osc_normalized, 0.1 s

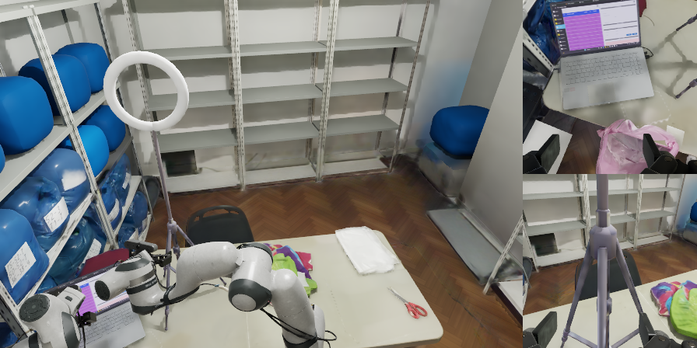R 559 59 427, 72 -57 -39, -63 -78 -2, 89. L 343 383 395, 46 1 -89, 1 -100 -1, 89. Camera -523 52 1411, 78 -33 -52, -40 -92 -2

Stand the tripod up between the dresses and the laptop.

[0.000, 0.000, 0.000, 0.000, 0.000, 0.000, -1.00, 0.000, 0.000, 0.000, 0.000, 0.000, 0.000, -1.00]
